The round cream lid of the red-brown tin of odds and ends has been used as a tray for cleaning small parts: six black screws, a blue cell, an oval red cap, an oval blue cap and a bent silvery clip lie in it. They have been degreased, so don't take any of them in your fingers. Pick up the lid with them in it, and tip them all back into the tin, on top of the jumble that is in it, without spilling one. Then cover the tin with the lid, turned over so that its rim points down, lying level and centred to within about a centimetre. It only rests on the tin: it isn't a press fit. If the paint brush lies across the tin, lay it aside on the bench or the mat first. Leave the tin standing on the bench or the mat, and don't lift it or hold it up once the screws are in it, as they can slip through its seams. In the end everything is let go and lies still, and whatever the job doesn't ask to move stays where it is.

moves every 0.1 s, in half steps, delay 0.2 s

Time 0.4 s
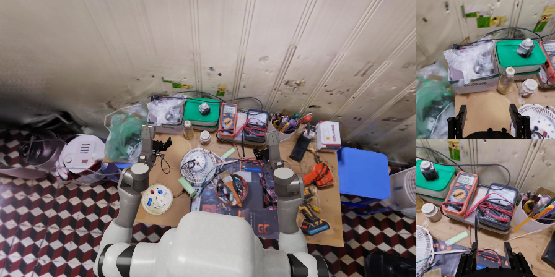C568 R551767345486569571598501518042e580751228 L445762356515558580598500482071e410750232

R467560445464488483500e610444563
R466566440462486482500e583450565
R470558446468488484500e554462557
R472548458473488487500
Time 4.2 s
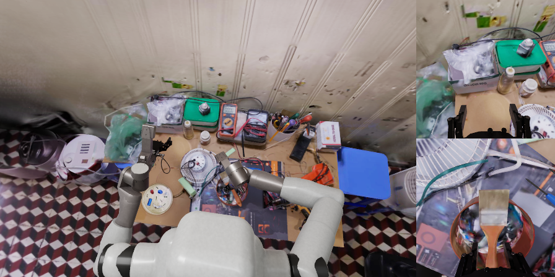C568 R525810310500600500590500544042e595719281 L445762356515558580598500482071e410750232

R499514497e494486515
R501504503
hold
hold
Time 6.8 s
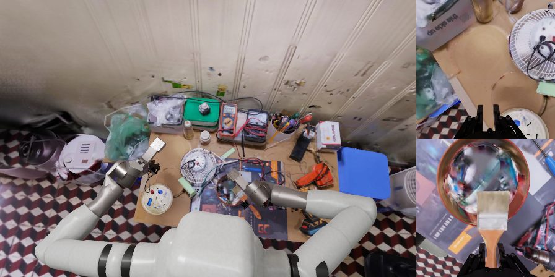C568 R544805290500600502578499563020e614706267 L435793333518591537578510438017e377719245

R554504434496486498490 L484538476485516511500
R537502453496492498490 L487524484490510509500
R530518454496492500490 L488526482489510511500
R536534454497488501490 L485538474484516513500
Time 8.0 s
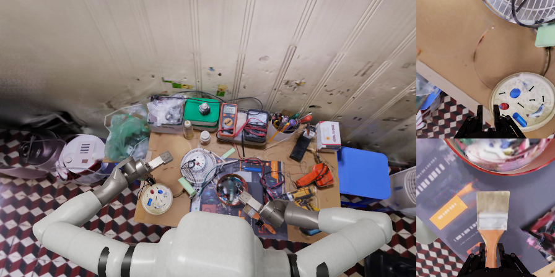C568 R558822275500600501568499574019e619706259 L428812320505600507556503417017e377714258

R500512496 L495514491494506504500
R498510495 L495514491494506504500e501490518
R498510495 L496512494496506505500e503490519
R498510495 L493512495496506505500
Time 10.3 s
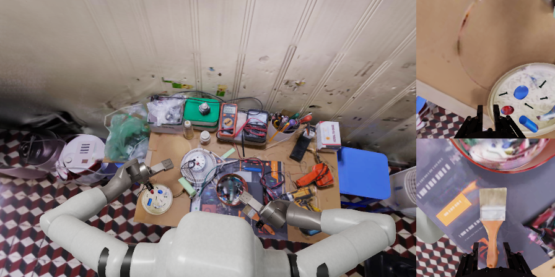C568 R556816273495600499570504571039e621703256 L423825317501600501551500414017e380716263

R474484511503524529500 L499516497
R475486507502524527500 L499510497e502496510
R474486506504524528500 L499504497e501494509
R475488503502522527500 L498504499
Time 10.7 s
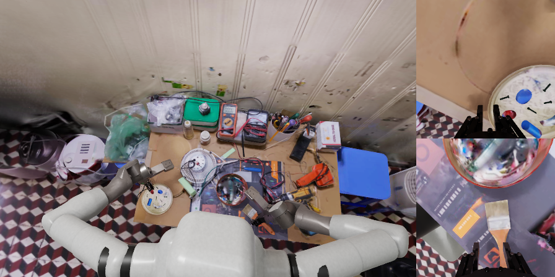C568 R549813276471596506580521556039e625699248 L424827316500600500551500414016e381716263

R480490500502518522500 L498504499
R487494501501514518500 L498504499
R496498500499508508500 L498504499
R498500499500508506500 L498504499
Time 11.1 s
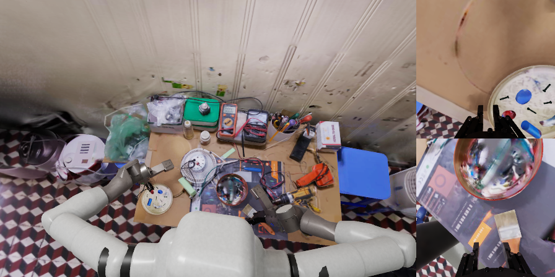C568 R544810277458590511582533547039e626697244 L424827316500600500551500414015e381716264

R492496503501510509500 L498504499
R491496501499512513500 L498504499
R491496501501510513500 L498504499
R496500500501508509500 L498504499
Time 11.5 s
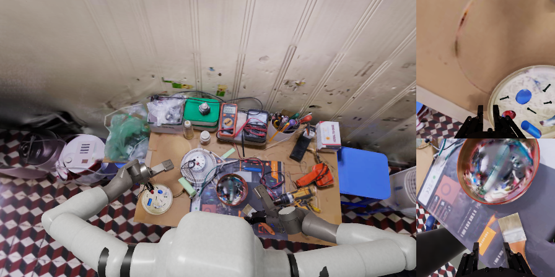C568 R542809278452587514582538543039e626697243 L424827316500600500551500414015e381716264

R500502496 L498504499
R502502496 L498504499e501494509
R502502496 L498504499e501494509
R502502496 L498504499
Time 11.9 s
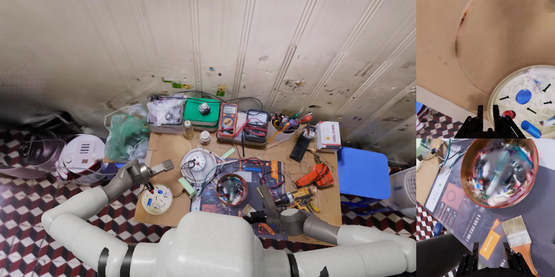C568 R541809278449585516582541540039e626696242 L424827316500600500551500414015e381716264

R502502496 L498504499
R502502496 L498504499
L498504499
L498504499
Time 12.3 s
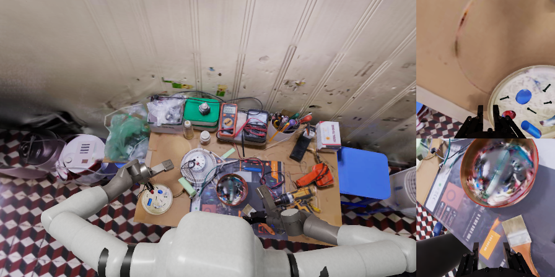C568 R541809278449585516582541540039e626696242 L424827316500600500551500414015e381715265

L498504499
L498504499
L498504499
L498504499
L498504499
R488494504502510512493 L498504499500502500484
R475488507503520525493 L498504499500502500484
R473490502501524529495 L495502502501500503493
R476492501499524528500 L496502498
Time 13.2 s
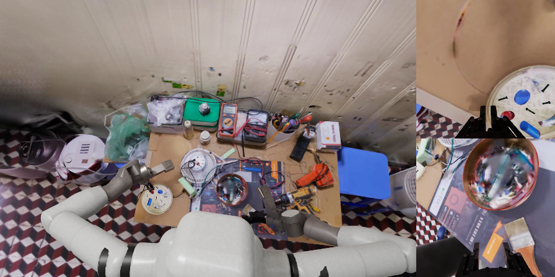C568 R537807279442578523580550533033e626697241 L424828316501600500550500414005e381715265

R472490499501522529500 L498484499494500498500
R470490500501522529500 L498468499490500494500
R470490500500522530500 L502444505490500494496
R470490500500522530500 L511430509493500495496
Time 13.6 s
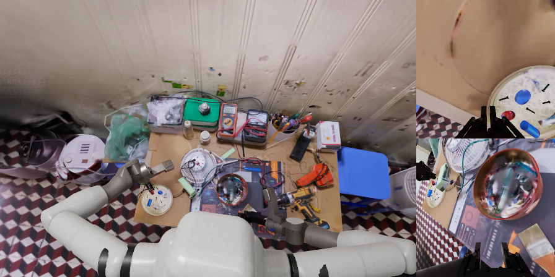C568 R532803281432564535572566521033e626699241 L424824315503600495550494414005e380713266

R482498497499512517500 L512452507
R483500495498508514500 L515454506
R479492504500514520500 L522440500
R478492502501514518500 L526436504
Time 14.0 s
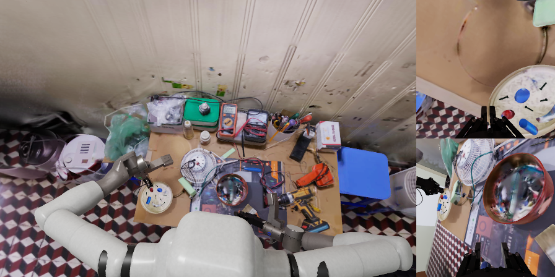C568 R528802282427553543563576513033e624704243 L426814316504600492550491414004e379708267

R477494499501514518500 L538442507e500478515
R475492503502516522500 L547444507e505484524
R478492502502514520500 L544450508
R477492503500514520500 L555462508
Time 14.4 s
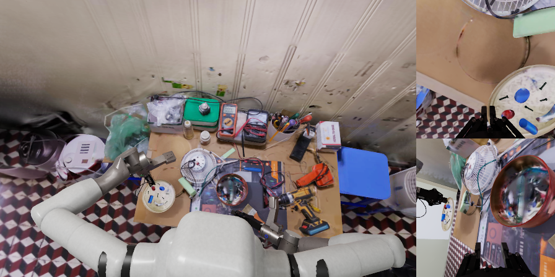C568 R524800282426542552553584508033e622709244 L433803317505600492551491414004e379704271

R474490504502516522500 L563472509
R475492503502514520500 L557476513
R476494501500514520500e482538486 L558484511
R476490505502516520500e481542483 L566490508e544478560
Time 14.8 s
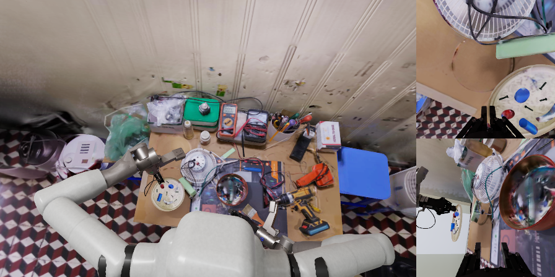C568 R520798283427531561541591504033e619716243 L445798318505600493551491414004e384698280

R479492504500516520500 L562492508e543484553
R477492503500514520500 L562492513
R476490505502516522500 L569492511
R477492503502516520500 L567494506e550494542
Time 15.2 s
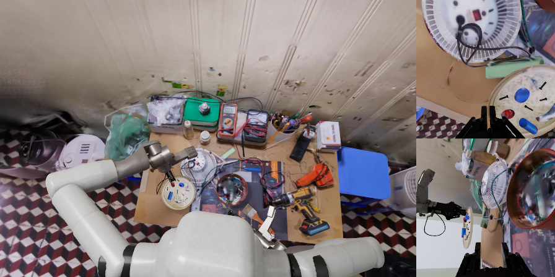C568 R516796284431520569528596501033e615724241 L458797320505600493551491414004e392696290

R477492503502516520500 L564494507e552490541
R478490506502516520500 L561494510
R479492504501514518500 L562494508
R486496503500508511500 L537494505
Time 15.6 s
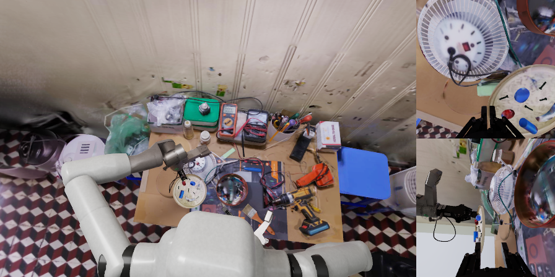C568 R512794285437509577514599500033e611730238 L471796321505600493550491414004e401695297

R488496504501508509500e486518472 L530496502e535470525
R489494506502508510500e485518468 L530498502e540462528
R488494502500508511500 L527494507
R493496501501506509500 L521496507
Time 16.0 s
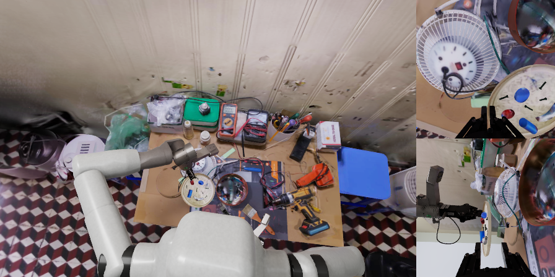C568 R510793285440505580509600500033e607734234 L477795321505600492550491414004e407694301

R492496503501504507500 L520498504e531474515
R492498503500504506500 L519498501e532464516
R494496504500504506500e488510476 L512496503
R494496504500504506500e489510474 L512496503
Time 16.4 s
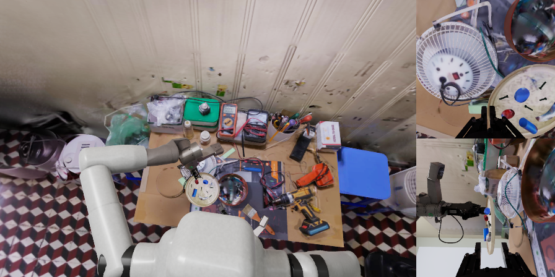C568 R509792285443502582503600500033e605737230 L482795322505600493550491414004e413689304

R497500503500506504500 L514496502e528474510
R495498502 L512498503e530466510
R497498503 L503498503
R498498504
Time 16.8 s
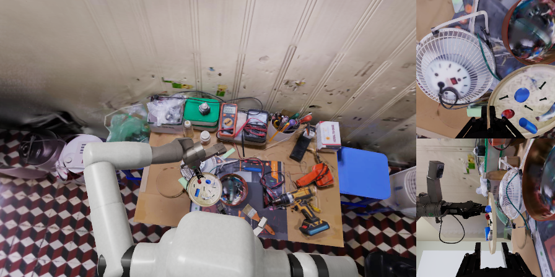C568 R508792285445501583501600500033e604738228 L484795322505600493550491414004e417685306

R498498504
R498498504
hold
hold
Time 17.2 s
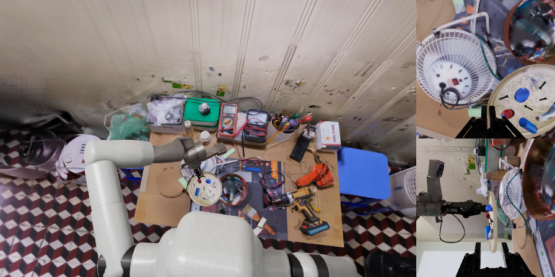C568 R508792286445501583501600500033e603739228 L484795322505600493550492414004e419683306

hold
R491504511502500501500
R483508521504500502500
R481508525
R489504517504500502500
R490502513e487508490
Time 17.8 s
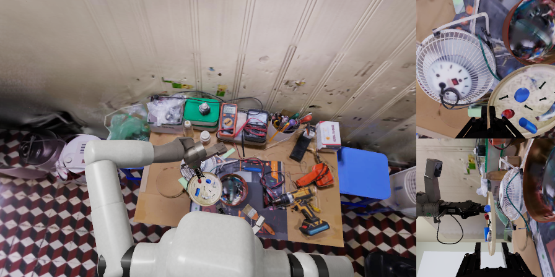C568 R505793288445499584500600501033e601740228 L484795322505600493550491414004e419683306

R490504513e488508488
R491504511502500501500
R490506509
R489504511504500502500
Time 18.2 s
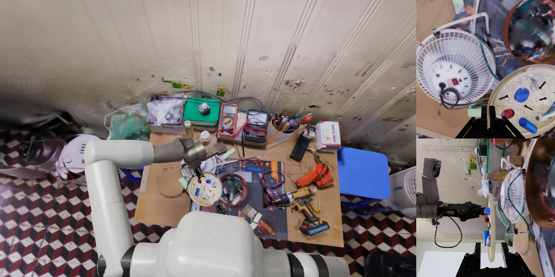C568 R504794291445498584500600503033e598742228 L484794322505600493550491414004e419683306

R488502512
R492500510
R496498505
hold
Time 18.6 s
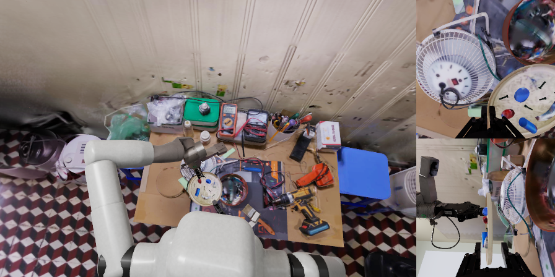C568 R502795293446496584499600504033e596743228 L484794322505600493550491414004e419683306

hold
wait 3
R500500500500498500467
R500500500500498500467
R500500500500500500479
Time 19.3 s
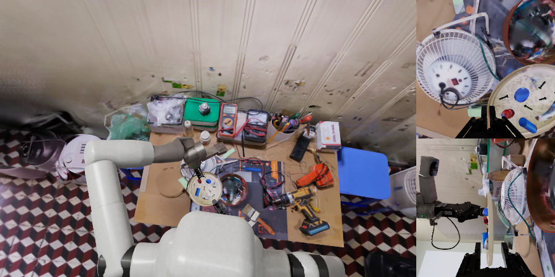C568 R502795293445496584499600504021e596743228 L484794322505600493550491414004e419683306

R501500498500500500493
R501500498500500500493
R501500498500500500493
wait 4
L500500500499500502514
L500500500499500502512
L499500502500500500509
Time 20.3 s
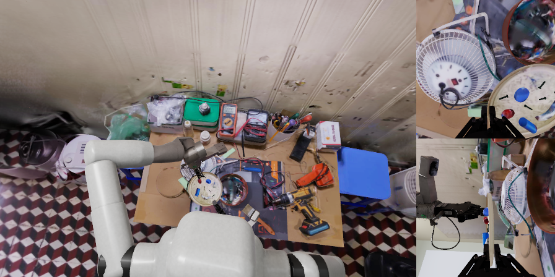C568 R502795293445496583499600504007e596743228 L484794322505600492550491414010e419683306

L497500503
hold
hold
hold
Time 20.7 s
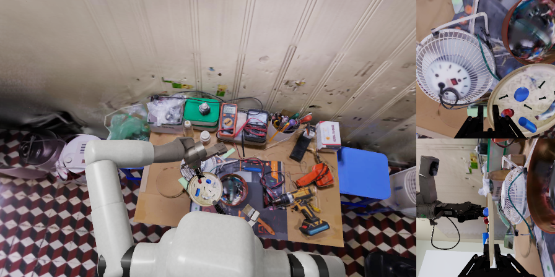C568 R502795293445496583499600504007e596743228 L484794322505600492550491414015e418682306

L499472502502498501500
L497446503503498499500
R512500503 L483450521512490492500
R526500506498502499493 L467468532521480487500e442462473
R543498511 L459480531523476486500e435474469
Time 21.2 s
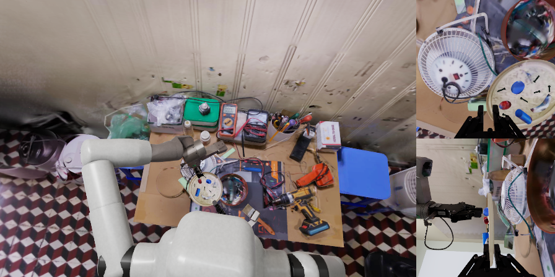C568 R503795293445496584499600504007e598742228 L482787325509600499555494416015e413678303

R553496513497504501493 L455482529524476488500
R567498517496506498493e533472479 L459486526521478487500
R571498517496504498493e534468475 L464488524518480488500
R558500511 L473492517515486491500
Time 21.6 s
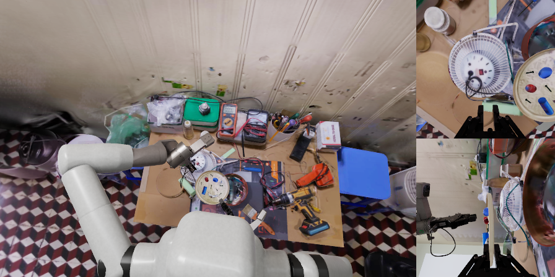C568 R512794296447498585500600503007e602739227 L475784331516598515566501425015e403676298

R558504511499504497493 L473490517516484492500
R564508514500506496493 L467488523520480489500
R551508513500504496493 L474492515512486492500
R549514512502502494493e507490483 L488500502503494497500
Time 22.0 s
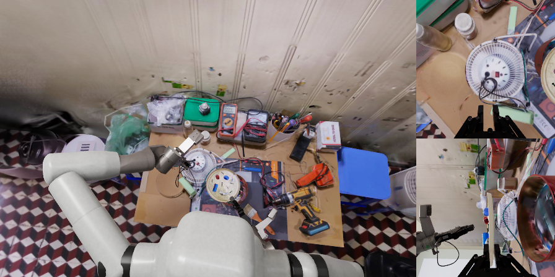C568 R525795298450499586501600502007e607735224 L469781336520593530575505434015e395677293

R559520514503504493493e504492480 Le492512494
R548518509500504494493 Le493512495
R539518505502502494493
R538518507502502494493
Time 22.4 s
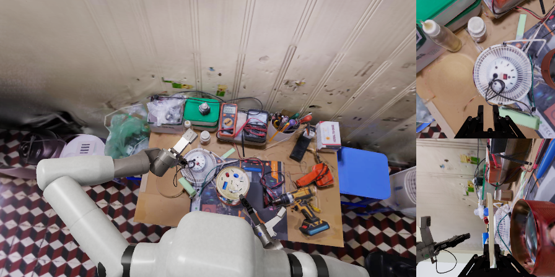C568 R534798300451500587505600503007e608733223 L468781337520592532577505437015e391678290

R543522511503504493493
R525510508e495502487
R521510507e495502485
R518510503501502498493
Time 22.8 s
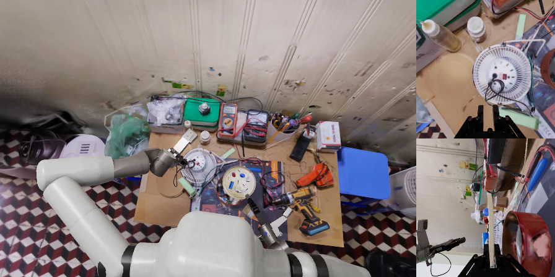C568 R541801302453500588509599505007e609732222 L468781337520592532577505436015e391678290

R520512504
R516508504502502496493
R516506504
R515506506
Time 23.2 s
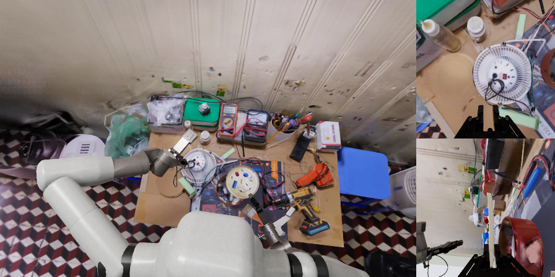C568 R544802302453500588511599505007e608733221 L468781337520592532577505436015e391679290

R515508506501500498493
R515506506e495504487
R508502506e493504486
R504502502
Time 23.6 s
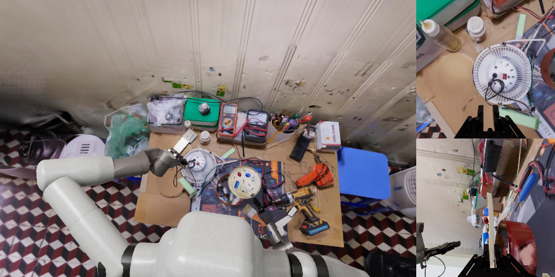C568 R547803303453500588512599507007e608733220 L468781337520592532577505436015e391679290

R498502499
R500500500
hold
hold
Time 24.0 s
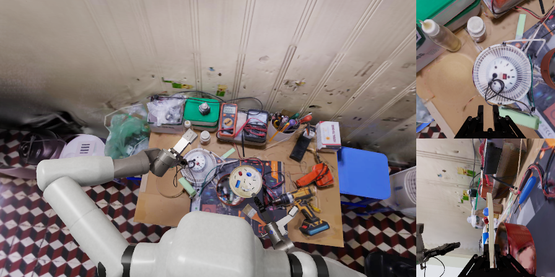C568 R547803303454500589514599507007e607733219 L468781337520592532577505436015e391679290

R496498498506500490493
R494496498512500477493
R495496496512502477493
R495494496510500480493
R495498496507500483493
R495496496506500485493
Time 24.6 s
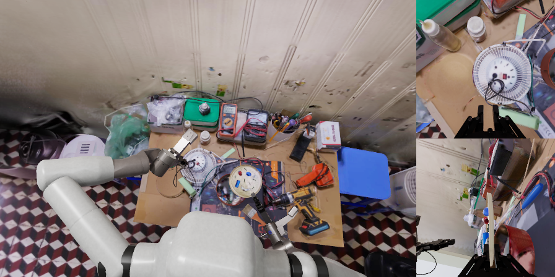C568 R547803303454500589529595515007e607733219 L468781337520592532577505436015e391679290

R495496496508500486493
R495496496508500486493
R497496497507500483493
R496494498507498483493
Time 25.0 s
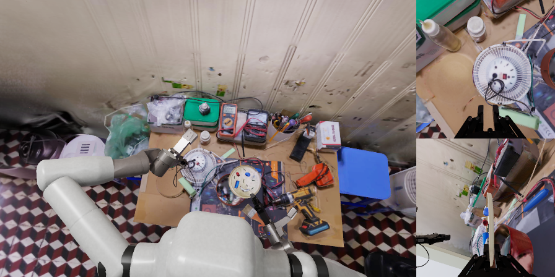C568 R546802302455500589537591519007e608733219 L468781337520592532577505436015e391679290

R496492498509498484493
R498492499509500484493e500498496
R494490498510500482493
R496490498510500480493
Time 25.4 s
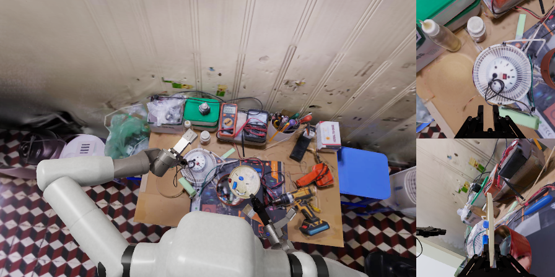C568 R545801302454500589549583525007e608732219 L468781337520592532577505436015e391679290

R495488496512500477493
R495486496515500474493
R493484497516500472493
R491484496515500469493e499496487
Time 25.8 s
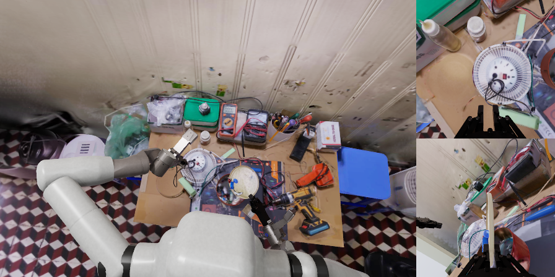C568 R544799301454500589561573531007e609731219 L468781337520592532577505436015e391679290

R489484495518498468493e497498477
R495486496518502468493
R488488493518502468493
R482486490518502468493
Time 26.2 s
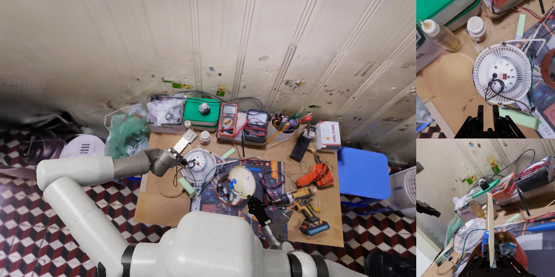C568 R541796300453500588577549541007e608731216 L468781337520592532577505436015e391679290

R480488490518502468493e477506447
R481492488516502468493e470506438
R486496488516504468493
R484496487516504468493
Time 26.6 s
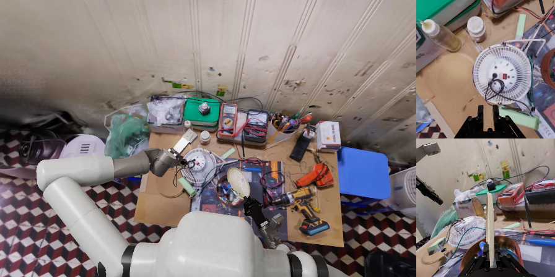C568 R537794298453500588585526546007e605732210 L468781337520592532577505436015e391679290

R481498488518502468493
R479498489518502468493
R480502490516502468493
R483504489516502468493
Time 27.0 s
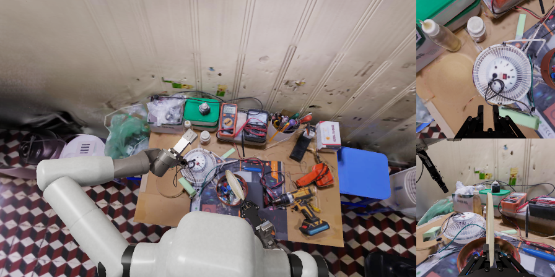C568 R532793295453500588588495547007e599733201 L468781337520592532577505436015e391679290

R482502490518502468493
R480504490518502468493
R486508492516502468493
R494510493514502467493
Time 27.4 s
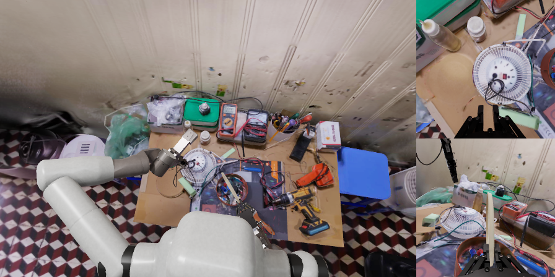C568 R528793293453499588584471545007e595734197 L468781337520592532577505436015e391679290

R499510497512502466493
R499508497513502464493
R500504500515500465493
R500506500514500467493
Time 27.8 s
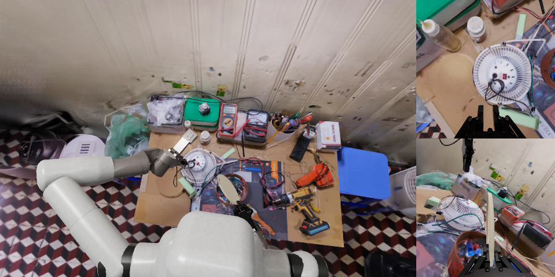C568 R527796292454503589572443540007e592735195 L468781337520592532577505436015e391679290

R505508504514500467493e492500494
R508510506514498467493
R514512508515500465493
R517512507515498465493
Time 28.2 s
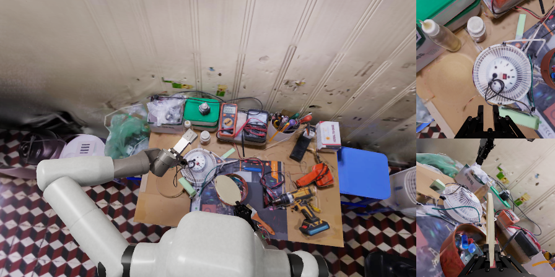C568 R527798293454505588557425534007e591734194 L468781337520592532577505436015e391679290

R515514506515498465493
R516514509515498463493
R514516508515498465493
R514516508514498467493
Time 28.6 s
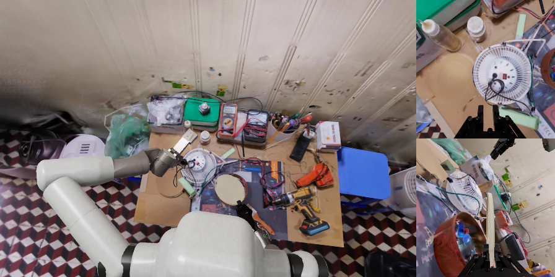C568 R529800294454508589535410526007e592735195 L468781337520592532577505436015e391679290

R510510506508498480493
R507510505508498480493
R507512505510496472493
R506510502507498477493
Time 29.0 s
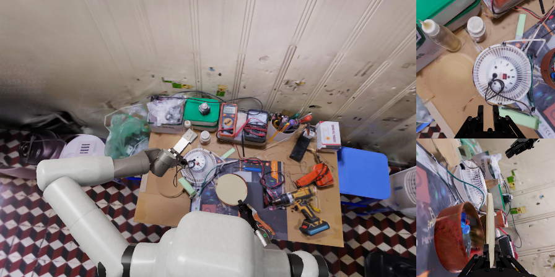C568 R531803295454510588514403518007e592735196 L468781337520592532577505436015e391679290

R505508504508498480493
R503510503511496474493
R503512503509496478493
R500506500504498491493
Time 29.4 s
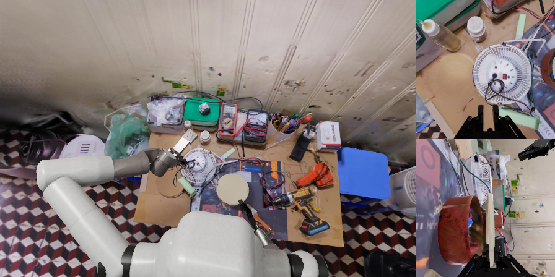C568 R532805295455512588499401512007e592735196 L468781337520592532577505436015e391679290

R500504500
hold
hold
hold
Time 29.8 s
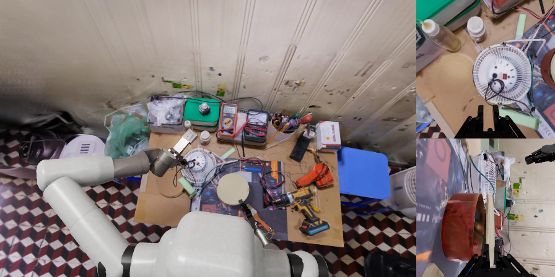C568 R532806295455512588495401511007e592736197 L468781337520592532577505436015e391679290

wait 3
R498504504
R497508507
R497506507
R497502503
hold
hold
